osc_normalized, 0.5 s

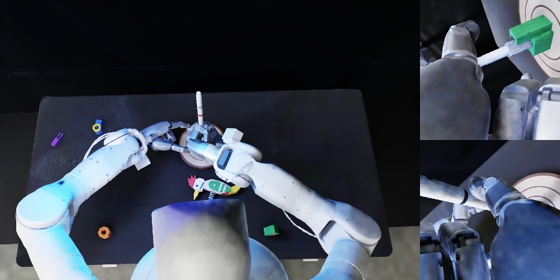R 525 23 182, 96 10 -26, 11 -99 1, 12, tips -43 -84 198, -41 -103 197, -26 -75 100, -5 -78 94, 13 -85 83. L 502 72 86, -25 -86 -45, 89 -2 -46, 78, tips -54 54 199, -55 145 199, -25 76 99, -4 79 94, 15 84 84. Camera 67 -8 1231, 36 0 -93, -1 -100 -1

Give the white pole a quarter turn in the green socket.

[-0.004, 0.010, 0.000, 0.000, -0.001, 0.471, 1.00, 0.000, 0.000, 0.000, 0.000, 0.000, 0.000, 0.000, 0.000, 0.000, 0.000, 0.000, 0.000, 0.000, 0.000, 0.000, 0.000, 0.000, 0.000, 0.000, 0.000, 0.000, -0.66, 0.000, 0.000, 0.000, 0.000, 0.000, 0.000, 0.000, 0.000, 0.000, 0.000, 0.000, 0.000, 0.000, 0.000, 0.000]
